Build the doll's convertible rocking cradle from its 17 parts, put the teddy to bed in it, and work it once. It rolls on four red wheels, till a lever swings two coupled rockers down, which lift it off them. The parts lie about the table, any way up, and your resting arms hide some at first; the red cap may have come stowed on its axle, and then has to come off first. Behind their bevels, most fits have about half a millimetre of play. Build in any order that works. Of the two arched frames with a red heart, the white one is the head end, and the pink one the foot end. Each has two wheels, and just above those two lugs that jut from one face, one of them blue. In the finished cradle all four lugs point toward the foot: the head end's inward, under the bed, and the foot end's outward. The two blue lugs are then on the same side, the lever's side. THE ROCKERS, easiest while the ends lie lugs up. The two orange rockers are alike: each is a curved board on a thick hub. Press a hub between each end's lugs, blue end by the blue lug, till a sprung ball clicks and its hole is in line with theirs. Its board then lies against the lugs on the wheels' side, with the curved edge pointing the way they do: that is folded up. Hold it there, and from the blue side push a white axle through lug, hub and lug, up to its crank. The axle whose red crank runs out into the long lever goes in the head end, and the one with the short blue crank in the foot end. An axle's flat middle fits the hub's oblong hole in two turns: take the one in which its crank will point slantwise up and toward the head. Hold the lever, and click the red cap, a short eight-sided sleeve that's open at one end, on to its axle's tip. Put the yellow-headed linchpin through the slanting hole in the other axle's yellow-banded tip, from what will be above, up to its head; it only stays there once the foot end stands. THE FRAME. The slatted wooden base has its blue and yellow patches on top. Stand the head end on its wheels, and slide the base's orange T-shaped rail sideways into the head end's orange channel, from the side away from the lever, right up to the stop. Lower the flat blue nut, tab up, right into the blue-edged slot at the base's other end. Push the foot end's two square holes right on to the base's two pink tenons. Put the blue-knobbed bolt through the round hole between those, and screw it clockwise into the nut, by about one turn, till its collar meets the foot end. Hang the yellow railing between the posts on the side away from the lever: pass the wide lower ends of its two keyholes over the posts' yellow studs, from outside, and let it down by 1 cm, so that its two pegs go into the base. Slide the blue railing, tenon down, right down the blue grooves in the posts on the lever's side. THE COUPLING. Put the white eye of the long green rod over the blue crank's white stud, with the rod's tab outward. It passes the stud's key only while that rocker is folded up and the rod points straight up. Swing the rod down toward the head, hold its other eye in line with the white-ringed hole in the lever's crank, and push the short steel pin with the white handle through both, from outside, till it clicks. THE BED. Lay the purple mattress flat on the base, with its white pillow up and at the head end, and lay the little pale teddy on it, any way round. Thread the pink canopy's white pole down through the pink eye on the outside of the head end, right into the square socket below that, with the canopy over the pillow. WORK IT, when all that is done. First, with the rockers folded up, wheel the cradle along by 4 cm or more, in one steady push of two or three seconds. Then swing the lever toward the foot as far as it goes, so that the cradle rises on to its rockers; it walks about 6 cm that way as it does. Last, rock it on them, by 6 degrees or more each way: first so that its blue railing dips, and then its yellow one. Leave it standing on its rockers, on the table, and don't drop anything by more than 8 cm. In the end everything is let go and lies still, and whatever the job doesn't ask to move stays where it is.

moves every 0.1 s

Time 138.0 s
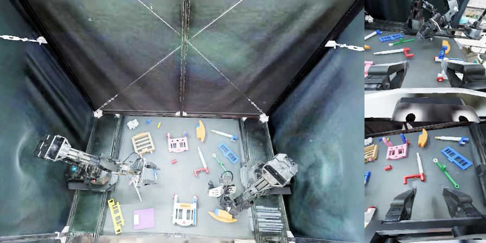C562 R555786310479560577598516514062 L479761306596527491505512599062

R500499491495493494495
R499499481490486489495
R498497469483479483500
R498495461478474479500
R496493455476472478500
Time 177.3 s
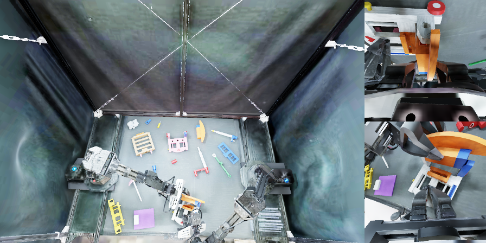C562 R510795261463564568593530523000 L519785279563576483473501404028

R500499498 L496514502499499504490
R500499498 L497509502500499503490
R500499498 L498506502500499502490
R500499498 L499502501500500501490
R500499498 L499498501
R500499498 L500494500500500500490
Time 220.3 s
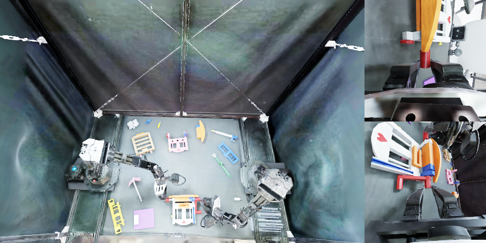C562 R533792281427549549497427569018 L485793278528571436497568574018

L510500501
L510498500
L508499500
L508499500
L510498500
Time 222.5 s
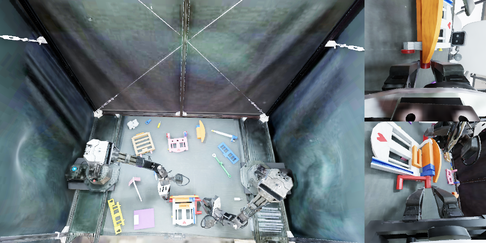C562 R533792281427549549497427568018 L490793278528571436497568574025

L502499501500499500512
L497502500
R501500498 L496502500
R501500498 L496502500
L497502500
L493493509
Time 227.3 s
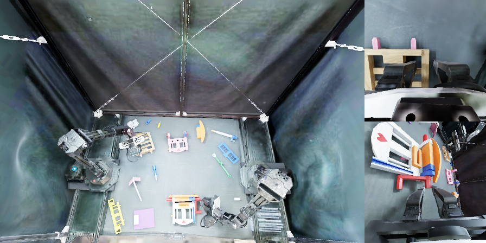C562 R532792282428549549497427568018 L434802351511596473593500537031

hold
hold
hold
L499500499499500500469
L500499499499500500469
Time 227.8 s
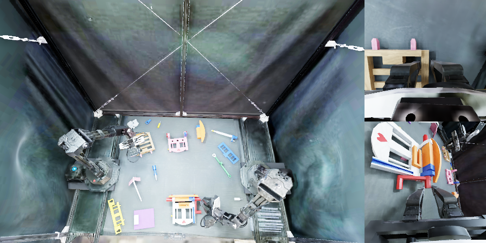C562 R532792282428549549497427568018 L434802351511596473593500537016

L500499500500500500483
L500499500500500500487
L500499500500500500487
L500499500500500500487
L500488500
L500477500
L507467495498500498490
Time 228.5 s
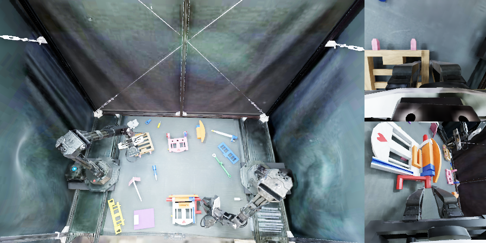C562 R532792282428549549497427568018 L434798349510595470593502537014

L514463490496501497490
L528470473488503495490
L538477459482505493490
L543480449478506493490
L542480447477506493490
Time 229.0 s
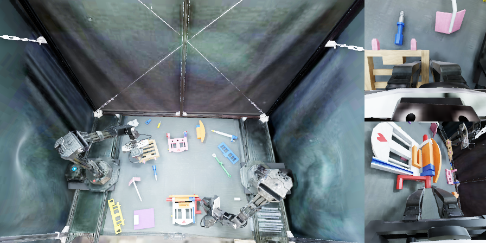C562 R532792282428549549497427568018 L445788333514584448595504532014

L541477446476506492490
L539474446476506492490
L537471446475506493490
L535468445474506493490
L533464445474507492490
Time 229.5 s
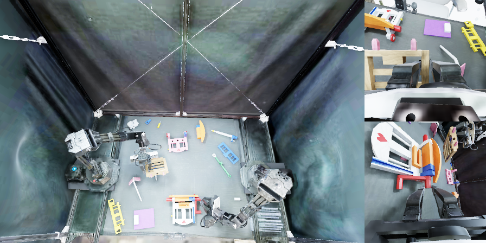C562 R532792282428549549497427568018 L460777309513558419598506521014

L531462446474507492490
L529458446473507492490
L526456447472507493490
L524453448470507492490
L522451449469507492490
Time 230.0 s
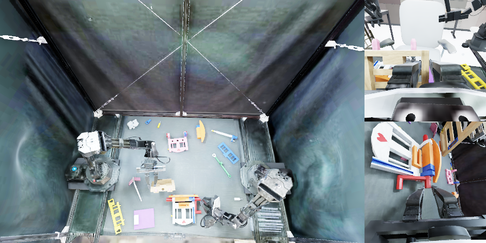C562 R532792282428549549497427568018 L469762287508523403599505509014

L522461450467505492490
L522473450466504492490
L519504462473502494490
L516529474480500495490
L514533491489499497490
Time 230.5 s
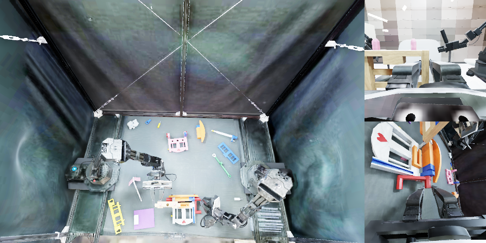C562 R532792282428549549497427568018 L477760267502479402600499502014

L512524501494499498490
L508512504498499498490
L506506505
L505500505
L504498504
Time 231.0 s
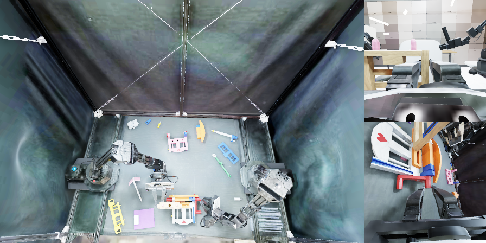C562 R532792282428549549497427568018 L479766267502476403600499502014

L503498504
L503497504
L503497504
L503497503
L502498501
L501498500
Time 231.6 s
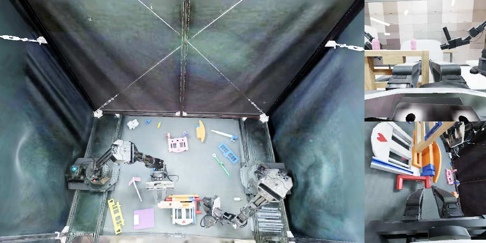C562 R532792282428549549497427568018 L479766268503476403600498503014

hold
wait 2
L502500501500499499490
L504501503499499498490
L504502503
L503502502
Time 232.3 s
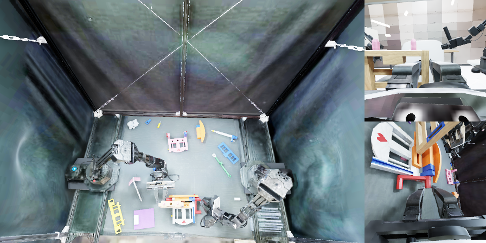C562 R532792282428549549497427568018 L480766269503475403600496504014

L502502501
L501502501
hold
L500502501
hold
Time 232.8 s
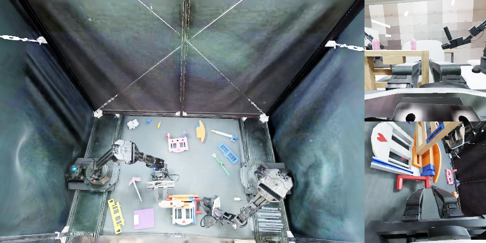C562 R532792282428549549497427568018 L481766269503475403600496504014

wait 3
L501501500
L501501500
L504500500
L506500500
L508500500
L509500500
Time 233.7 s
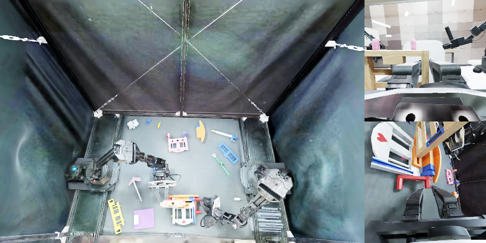C562 R532792282428549549497427568018 L483767269503475403600496504014

L509500500
L510500500
L508501500
L508501499
L509501499
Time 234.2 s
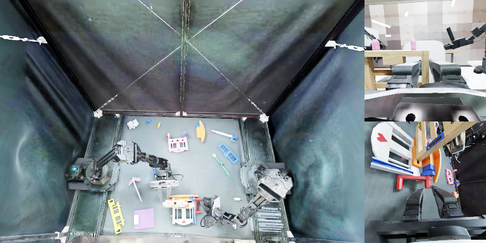C562 R532792282428549549497427568018 L486766270502474403600497503014

L508501499
L505501499
L502501498
L502501498
L502501498
L502501499
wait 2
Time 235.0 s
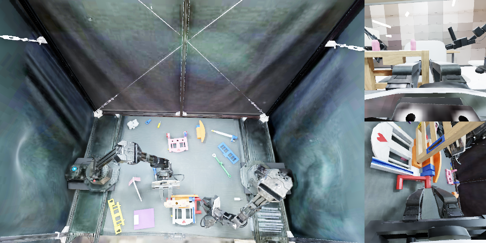C562 R532792282428549549497427568018 L487766270503475403600496504014

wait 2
L500501500500500500516
L499501500500500500516
L499500500500500500513
L498499500
L498499500
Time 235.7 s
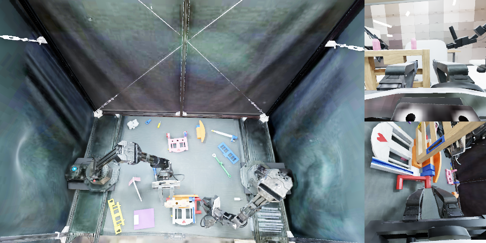C562 R532792282428549549497427568018 L488767270504475403600496505028

L498499500
L498499500
L498501507
L498504514
L499505521
L501507524
L501505517
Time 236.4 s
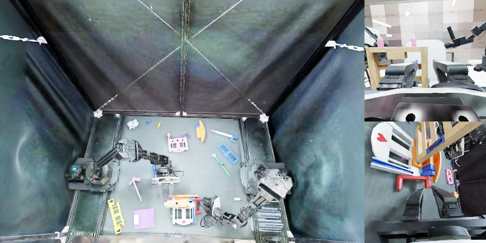C562 R532792282428549549497427568018 L487768275503475403600497504028

L501503508
L501501502
hold
hold
hold
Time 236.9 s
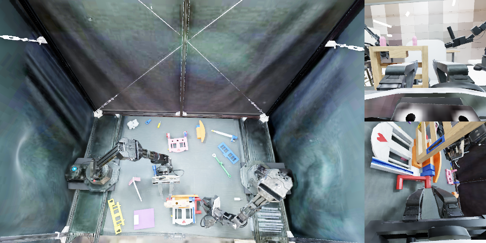C562 R532792282428549549497427568018 L487768276503475403600496504028

hold
hold
hold
hold
L490495502507503507472
L479490502514507514472
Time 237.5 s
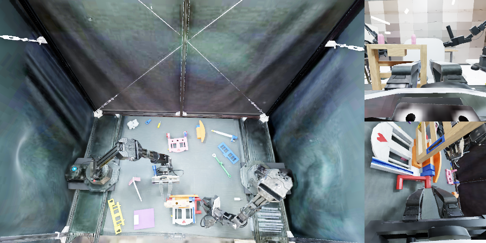C562 R532792282428549549497427568018 L485768277501479402600502501008

L465485506524507522485
L454486509531505527500
L448492514535500529500
L447498518536496528500
L447506522535490527500
